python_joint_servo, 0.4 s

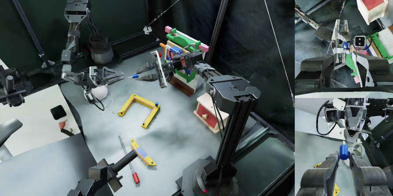R joints -24 11 12 74 77 37, -25 -11 246, -82 46 -33, 26 83 50, 14. L joints -38 22 10 87 94 -2, -80 22 252, 83 -56 0, 27 41 -87, 27. Camera -311 -529 794, 35 55 -76, 84 -55 -1
right.servo_j([-0.426, 0.190, 0.207, 1.290, 1.348, 0.652])
right.gripper.move(0.014)
left.servo_j([-0.670, 0.378, 0.177, 1.512, 1.634, -0.043])
left.gripper.move(0.027)

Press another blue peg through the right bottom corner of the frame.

right.servo_j([-0.426, 0.193, 0.207, 1.290, 1.348, 0.652])
right.gripper.move(0.000)
left.servo_j([-0.721, 0.393, 0.160, 1.490, 1.668, -0.036])
left.gripper.move(0.028)
